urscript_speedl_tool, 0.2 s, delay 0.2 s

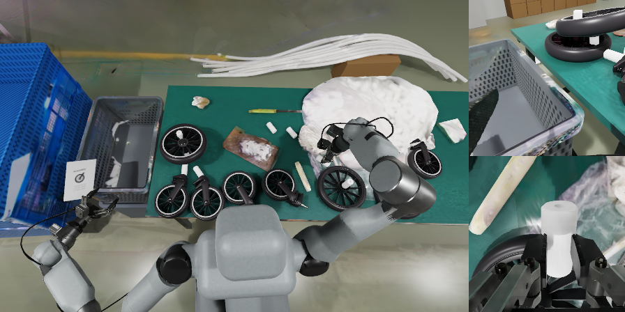R 431 1067 468, -5 100 3, 56 1 83, 22. L -546 1034 299, 44 27 86, 89 0 -46, 100. Camera 1182, 0 91 42, 100 0 0

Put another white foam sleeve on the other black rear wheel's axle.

speedl(in_tool([-0.162, 0.069, -0.170, -0.11, 0.59, 0.34]), a=5) # right
rq_move(255) # right
speedl(in_tool([0.000, 0.000, 0.000, 0.00, 0.00, 0.00]), a=5) # left
rq_move(0) # left
